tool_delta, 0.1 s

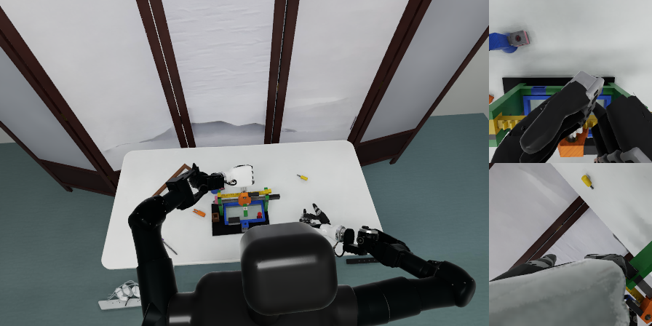R 244 1025 501, -8 16 98, -69 70 -17, 36, tips -18 136 187, -13 184 188, -25 143 149, -46 148 144, -68 151 138. L -15 1027 617, 1 98 20, 100 -3 9, 15, tips 45 121 189, 45 178 194, 49 130 148, 69 134 140, 89 138 129. Camera 1182, -1 82 57, 100 1 0

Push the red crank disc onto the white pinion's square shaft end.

R500500500500500500503t500500500i500499500 L499499500502500500485t500500500i500500500m500500500
